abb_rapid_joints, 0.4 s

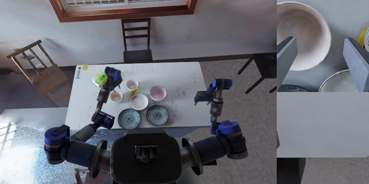R joints 118 -68 -67 -105 13 139 -5, 413 -483 158, -1 -1 -100, 0 -100 1, 90. L joints 37 104 -89 -65 3 113 -68, 591 213 127, 7 -8 -99, 67 -73 11, 46. Camera -159 18 1399, 49 0 -87, -3 -100 -2
T_ROB_R: MoveAbsJ [117.7,-68.1,-67.0,-104.6,13.3,138.8,-5.3], vmax, fine, tool0;
T_ROB_R: g_MoveTo 89.6;
T_ROB_L: MoveAbsJ [37.0,103.8,-88.5,-65.3,3.1,112.6,-68.2], vmax, fine, tool0;
T_ROB_L: g_MoveTo 46.2;

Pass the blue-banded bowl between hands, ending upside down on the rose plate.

T_ROB_R: MoveAbsJ [118.0,-67.9,-67.1,-104.2,13.3,138.8,-5.4], vmax, fine, tool0;
T_ROB_L: MoveAbsJ [29.1,105.7,-85.6,-48.1,0.9,101.0,-83.3], vmax, fine, tool0;
T_ROB_L: g_MoveTo 45.6;
